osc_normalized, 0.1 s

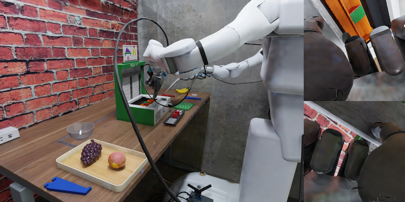R 452 -216 215, 73 23 -64, -64 -6 -76, 3, tips -13 -150 240, -13 -161 242, -3 -137 150, 18 -140 143, 34 -152 127. L 518 45 139, 29 19 -94, 48 -88 -3, 36, tips -47 143 238, -47 189 238, -19 146 142, 0 150 131, 19 159 122. Camera 42 970 418, 45 -85 -28, -88 -47 0

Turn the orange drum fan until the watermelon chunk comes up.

[0.000, 0.000, 0.000, 0.000, 0.000, 0.000, 1.00, 0.000, 0.000, 0.000, 0.000, 0.000, 0.000, 0.000, 0.000, 0.000, 0.000, 0.000, 0.000, 0.000, 0.000, 0.000, 0.068, -0.028, 0.000, -0.008, -0.007, -0.093, 0.21, 0.000, 0.000, 0.000, 0.000, 0.000, 0.000, 0.000, 0.000, 0.000, 0.000, 0.000, 0.000, 0.000, 0.000, 0.000]
